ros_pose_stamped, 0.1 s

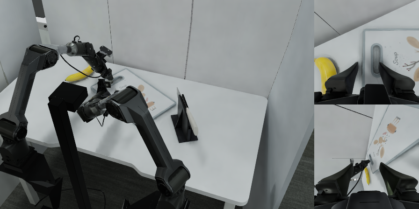R 338 81 140, 94 7 -32, -31 -18 -93, 70. L 540 213 40, 40 -20 -89, -45 -89 -1, 56. Camera -589 -472 1029, 69 26 -67, 35 -94 0
right_pose: {position: {x: 0.3382, y: 0.0806, z: 0.1399}, orientation: {x: -0.638, y: 0.505, z: -0.429, w: 0.392}}
right_gripper: {position: 0.0702}
left_pose: {position: {x: 0.5402, y: 0.2128, z: 0.0400}, orientation: {x: 0.946, y: -0.226, z: 0.226, w: 0.051}}
left_gripper: {position: 0.0559}

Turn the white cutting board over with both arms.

left_pose: {position: {x: 0.5429, y: 0.2146, z: 0.0214}, orientation: {x: 0.945, y: -0.229, z: 0.229, w: 0.040}}
left_gripper: {position: 0.0555}
